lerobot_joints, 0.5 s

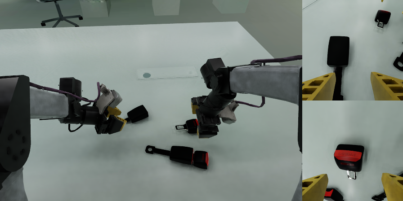R joints 7 108 74 -41 -8 96, 390 -158 61, 22 17 -96, -97 -1 -23, 74. L joints 1 115 66 -12 53 50, 424 105 69, 30 -79 -53, -91 -40 8, 48. Camera -5 32 575, 70 -5 -71, -8 -100 0
{"right_j1.pos": 6.9, "right_j2.pos": 108.2, "right_j3.pos": 73.5, "right_j4.pos": -41.2, "right_j5.pos": -8.4, "right_j6.pos": 96.3, "right_grip.pos": 79, "left_j1.pos": 1.0, "left_j2.pos": 115.5, "left_j3.pos": 66.0, "left_j4.pos": -11.7, "left_j5.pos": 52.7, "left_j6.pos": 50.4, "left_grip.pos": 51}

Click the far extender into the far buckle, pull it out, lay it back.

{"right_j1.pos": 7.0, "right_j2.pos": 103.4, "right_j3.pos": 73.9, "right_j4.pos": -45.8, "right_j5.pos": -8.7, "right_j6.pos": 96.6, "right_grip.pos": 78, "left_j1.pos": 1.6, "left_j2.pos": 113.7, "left_j3.pos": 66.2, "left_j4.pos": -10.7, "left_j5.pos": 53.8, "left_j6.pos": 51.5, "left_grip.pos": 50}
